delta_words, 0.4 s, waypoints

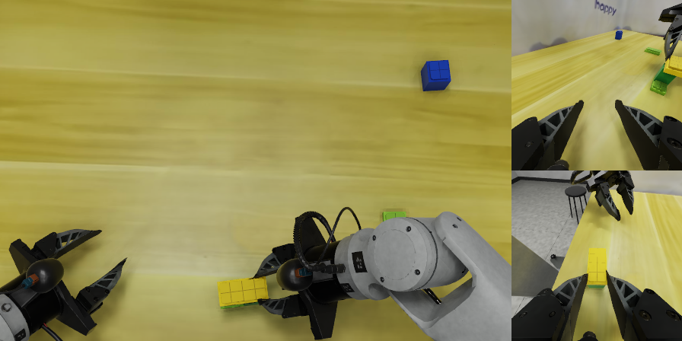R 4 1012 72, -67 73 -10, -14 0 99, 31. L -200 1027 128, 59 57 58, 70 0 -71, 57. Camera 1078, 0 98 22, 100 0 0

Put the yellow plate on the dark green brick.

R left 1 down 6 near 1 tipaway 0 close 12 L right 0 tipaway 0 open 1
